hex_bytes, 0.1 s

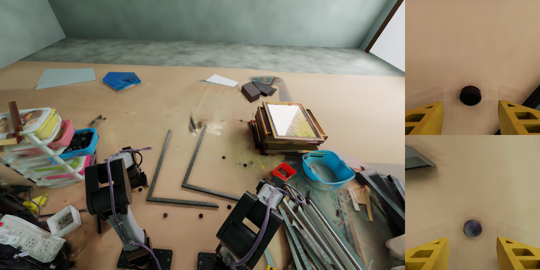R 243 779 265, 1 100 2, 92 -1 -38, 36. L -306 791 401, 0 100 -1, 93 0 36, 41. Camera 813, 1 71 70, 100 -1 0

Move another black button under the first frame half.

7C96E87BA80C8747489B58018356C07F588B8678C4
